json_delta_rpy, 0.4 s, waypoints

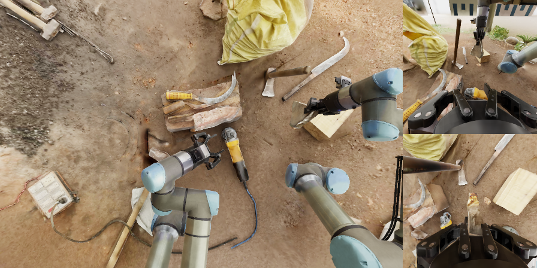R 334 -283 295, 1 20 -98, -55 -82 -17, 28. L 328 138 340, 13 -76 -64, -98 -17 0, 62. Camera 312 210 1115, 9 -3 -100, -32 -95 0

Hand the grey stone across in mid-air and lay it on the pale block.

{"right": {"position": {"x": -7.0, "y": -120.6, "z": -15.5}, "rotation": {"roll": 17.6, "pitch": -10.9, "yaw": 7.6}, "grip": 0.00}, "left": {"position": {"x": 1.2, "y": 3.6, "z": 0.2}, "rotation": {"roll": 0.2, "pitch": -0.1, "yaw": 0.0}}}
